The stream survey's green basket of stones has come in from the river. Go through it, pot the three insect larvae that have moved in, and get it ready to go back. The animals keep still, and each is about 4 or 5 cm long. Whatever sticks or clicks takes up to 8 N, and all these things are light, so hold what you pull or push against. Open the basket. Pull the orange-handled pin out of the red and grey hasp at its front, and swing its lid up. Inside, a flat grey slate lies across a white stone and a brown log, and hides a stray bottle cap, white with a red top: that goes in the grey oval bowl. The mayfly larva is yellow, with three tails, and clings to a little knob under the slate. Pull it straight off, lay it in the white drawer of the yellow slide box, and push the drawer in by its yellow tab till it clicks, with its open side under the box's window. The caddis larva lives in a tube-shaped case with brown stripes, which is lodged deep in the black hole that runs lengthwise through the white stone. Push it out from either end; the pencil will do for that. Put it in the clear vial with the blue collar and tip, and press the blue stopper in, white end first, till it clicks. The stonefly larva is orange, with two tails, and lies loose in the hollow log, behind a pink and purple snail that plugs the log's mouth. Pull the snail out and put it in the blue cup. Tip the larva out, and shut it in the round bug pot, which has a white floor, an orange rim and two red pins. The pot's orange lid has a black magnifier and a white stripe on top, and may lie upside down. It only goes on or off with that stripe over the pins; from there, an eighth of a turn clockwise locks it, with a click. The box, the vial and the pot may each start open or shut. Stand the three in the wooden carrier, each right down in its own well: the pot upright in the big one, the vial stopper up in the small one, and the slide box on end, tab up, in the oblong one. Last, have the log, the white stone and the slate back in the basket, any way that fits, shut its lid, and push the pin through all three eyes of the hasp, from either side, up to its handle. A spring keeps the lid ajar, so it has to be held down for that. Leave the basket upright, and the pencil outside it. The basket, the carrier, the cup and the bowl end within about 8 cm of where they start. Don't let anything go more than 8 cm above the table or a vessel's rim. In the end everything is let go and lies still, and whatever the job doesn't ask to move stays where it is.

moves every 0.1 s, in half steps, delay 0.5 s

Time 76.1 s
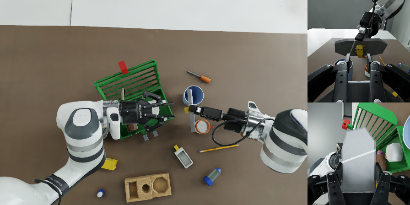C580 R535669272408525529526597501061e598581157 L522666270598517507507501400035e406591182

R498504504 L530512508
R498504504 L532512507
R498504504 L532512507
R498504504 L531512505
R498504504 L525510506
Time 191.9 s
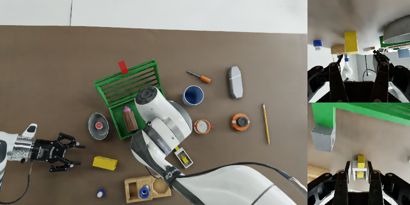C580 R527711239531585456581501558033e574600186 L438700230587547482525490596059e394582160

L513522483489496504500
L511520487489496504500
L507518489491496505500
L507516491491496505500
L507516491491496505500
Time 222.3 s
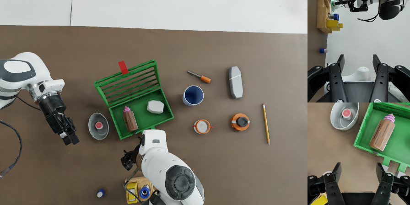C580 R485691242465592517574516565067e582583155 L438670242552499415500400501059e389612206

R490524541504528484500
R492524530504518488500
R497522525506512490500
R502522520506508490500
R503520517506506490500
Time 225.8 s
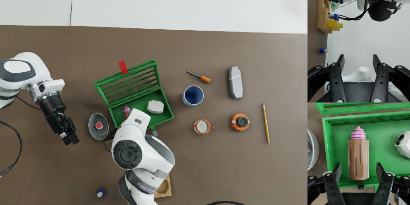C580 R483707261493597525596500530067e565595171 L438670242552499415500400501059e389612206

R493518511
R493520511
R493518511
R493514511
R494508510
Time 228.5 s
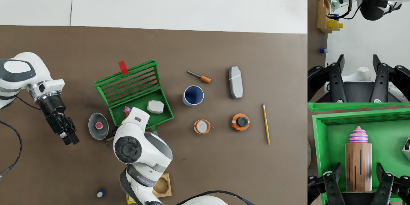C580 R482715264492596525595500530067e562599175 L438670242552499415500400501059e389612206

R501500497499498498460
R501500497499498498460
R501500497499498498460
R501500497499498498460
R501500497498498501460
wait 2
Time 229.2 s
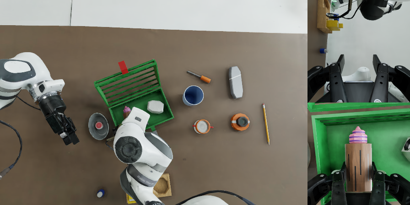C580 R482715264492596525595500530045e562599175 L438670242552499415500400501059e389612206

R500500496
R500500496
R500500496
R500500496
R501500497
R500500496
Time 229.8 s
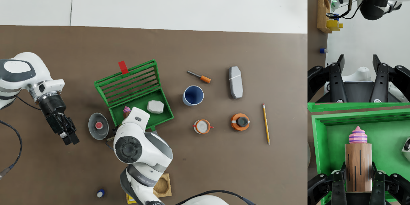C580 R482715264492596525595500530045e562599175 L438670242552499415500400501059e389612206

R500470496 L532504502511490498500
R500442496 L562508503520480495500
R501438495 L563502500518480494500
R514418492497492499490 L579496495521474492500
R526406489496484498490 L589496496523470491500
R525422487495486499490 L572496496518474491500
R543432482493476500490 L578498493521472492500
R555444472491466501490 L587498497523470491500
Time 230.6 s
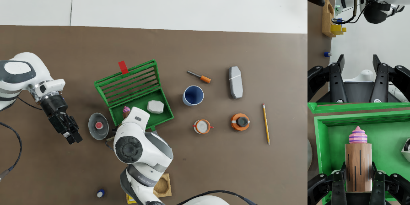C580 R482713264491596526595500531045e563598174 L442673243556504417499400495059e389610204

R551462472491470501490 L573498498518474491500
R560462469492466502490 L581498496521474492494
R566462466492460502490 L590498498525472492494
R552468467493468504490 L575496502520476495494
R559466467494466506490 L581496498523474496500
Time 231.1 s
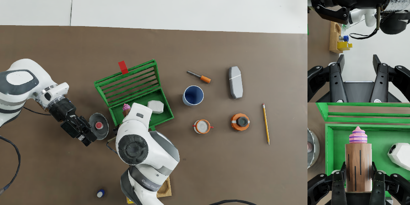C580 R485701265490596525591499541045e569593171 L455674243568513428497402480059e393601196

R563466465494462506490 L587496502526472494500
R549472469494468506490 L574494503522476494500
R558472468497464507490 L581496498523476496500
R563472465495460508490 L587494502527472495500
R550476468495468508490 L575494504521476497500
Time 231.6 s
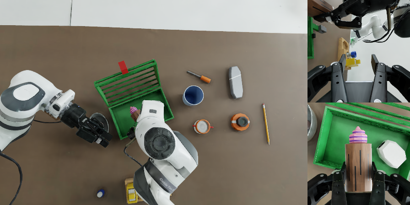C580 R495696263484597519579501561045e577588168 L468676243579521442499407464053e396594187

R559474467497466507490 L581494498525476499500
R563472465498462508490 L587492502528474497500
R549476466496468509490 L574490503524478497500
R558474465497464511490 L577490501522480498500
R565472464497460511490 L578490502525478499500
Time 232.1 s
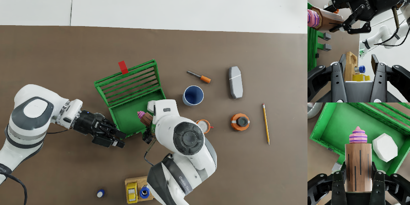C580 R505694261478597513562503578045e583585163 L482677244587528459504414449053e400588178

R575472462498452513490 L586490507528476500500
R582470462499450514490 L590492502528476500500
R583472464501448518490 L591490500528478500500
R582474462502448520490 L589488501526478501500
R573480463504452519490 L588490503523480500500
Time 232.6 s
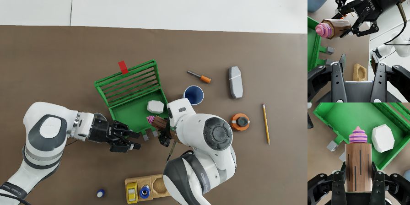C580 R516692259473596508542505591045e588582158 L494679244591535476513424436053e404584168

R560484464504460519490 L584492504518484499500
R545486466503466517490 L578492505514488496500
R525486471499476514490 L562490507509492495500
R518484475499480514490 L558490512503494493500
R513484478499484514490 L556492516499496491500
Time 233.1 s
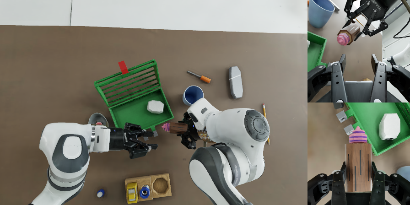C580 R532691255466594499510504599045e593581154 L508681245591541497525439425054e408583162

R514484480499484514490 L560492518497498490500
R514484480499486514490 L561494520497498490500
R512482481499488514490 L562496521497498490500
R509482483499490514490 L562498521497498490500
R508482481498490513490 L563498520497498490500
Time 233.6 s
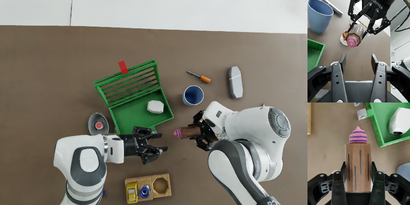C580 R541692253462592494490502599045e595580152 L516683243590544506532447421054e410583160

R506482483500490512490 L561496520497498490500
R500480484500494512490 L555492518497498490500
R496478486499496510490 L550490517496498489500
R492476486497498511490 L545488517496498489500
R492476486497500511490 L542486517496498489500
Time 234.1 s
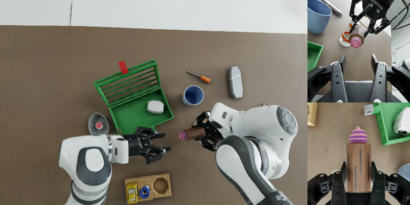C580 R545694252460591492481501598045e596580152 L519684243589544507532447421054e411583162

R493476488497500511490 L542486517497498490500
R493476488497500511490 L542486517497498490500
R493476488497500511490 L542486517497498490500
R491476489497502511490 L542486517495498491500
R491476489497502511490 L542486517495498491500
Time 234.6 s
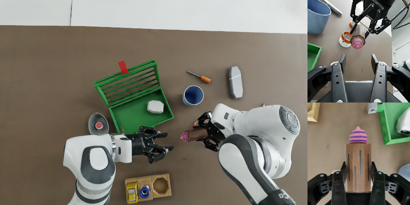C580 R547694251460591491477500597045e596580152 L521685244590544507532447421054e412584164

R491476489498500508490 L537488515495498491500
R491476489498500508490 L532490514495498491500
R491476489498500508490 L529490513496498493500
R491476489498500508490 L528488511496498493500
R491476489498500508490 L528488511496498493500
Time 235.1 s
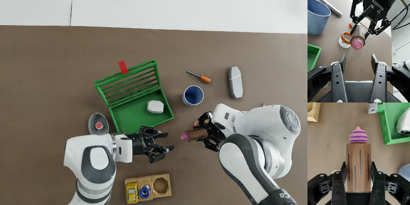C580 R547694251459591491477500597045e596580152 L522685244590544506531447421054e412584164

R491476489498500508490 L528488511496498493500
R492478491498500508490 L528488511496498493500
R496484493500500507490 L528488511496498493500
R497492495 L528488511496498493500
R495498496 L525490511497498495500
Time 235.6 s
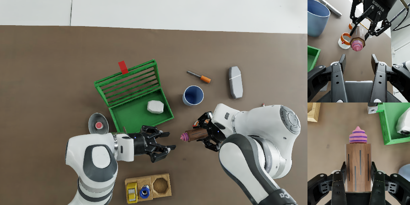C580 R547694251459591491477500597045e596580152 L523685244590543506531447421054e412585166

R495502496 L517494509
R495502496 L508498505
R495502496
R495502496
R498502497
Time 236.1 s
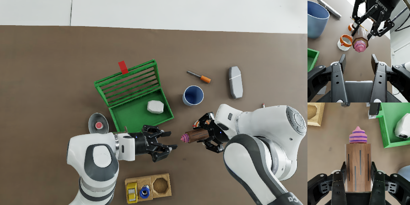C580 R546691250456589490477499597045e597580150 L524684245591542507531446422054e413585166

R498502497
hold
hold
hold
hold
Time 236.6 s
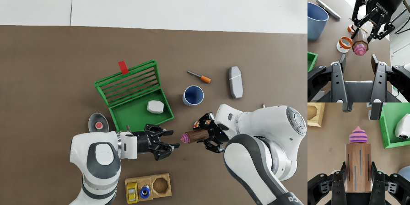C580 R546691250456589490477499597045e597580150 L526684246591541506530445422054e413586168

L512500500
L526502501
L526504501
L529510501
L528514504
L526516508
L521514508
L519514508
L519512508
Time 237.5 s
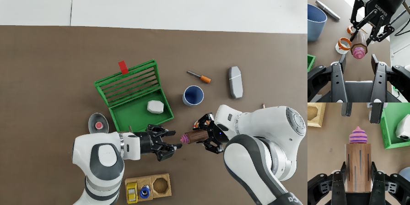C580 R546691249456589490477500597045e597580150 L528683245591541507531445422054e414586168

L520512507
L522512506
L520512507
L513510506
L509508507
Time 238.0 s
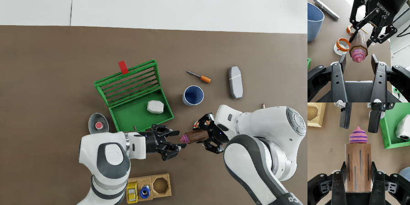C580 R546691249456589490477500597045e597580150 L532685245591541507531444423054e415587171

L504508507
L503506505
L503506505
L503504505
L503504505
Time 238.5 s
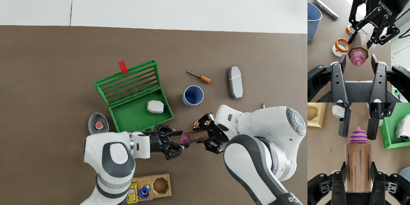C580 R546691249456589490477500597045e597580150 L535686246591541507531444424054e417588173

L503506505
L502506503
L502506503
L502506503
L502506503
L502506503
L502506503
L502504503
L500502504
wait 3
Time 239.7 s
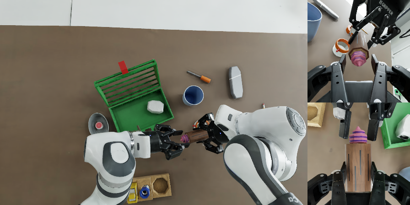C580 R546691249456589490477499597045e597580150 L535687246591541507531444423054e417589173

hold
L498498501500500500460
L498498501500500500460
L497498499500500500460
L497498499500500500460
